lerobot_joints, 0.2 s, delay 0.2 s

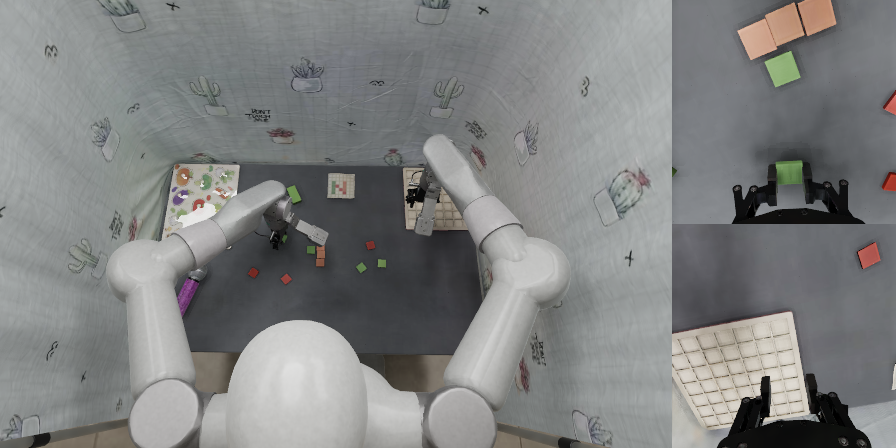R joints 92 30 -117 -51 -15 -59 52, 541 -277 142, 0 0 -100, 15 99 0, 33. L joints -77 20 108 -65 -10 24 -62, 474 124 40, 1 1 -100, -94 33 0, 23. Camera 64 -27 1223, 36 -1 -93, 0 -100 1
{"right_j1.pos": 92.3, "right_j2.pos": 30.5, "right_j3.pos": -116.7, "right_j4.pos": -51.2, "right_j5.pos": -14.5, "right_j6.pos": -58.9, "right_j7.pos": 52.3, "right_grip.pos": 47, "left_j1.pos": -77.5, "left_j2.pos": 20.3, "left_j3.pos": 107.9, "left_j4.pos": -64.8, "left_j5.pos": -10.4, "left_j6.pos": 24.0, "left_j7.pos": -62.0, "left_grip.pos": 32}

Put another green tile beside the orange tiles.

{"right_j1.pos": 92.3, "right_j2.pos": 30.5, "right_j3.pos": -116.7, "right_j4.pos": -51.2, "right_j5.pos": -14.5, "right_j6.pos": -58.9, "right_j7.pos": 52.3, "right_grip.pos": 48, "left_j1.pos": -74.6, "left_j2.pos": 10.9, "left_j3.pos": 104.5, "left_j4.pos": -56.3, "left_j5.pos": -14.0, "left_j6.pos": 34.7, "left_j7.pos": -61.3, "left_grip.pos": 18}
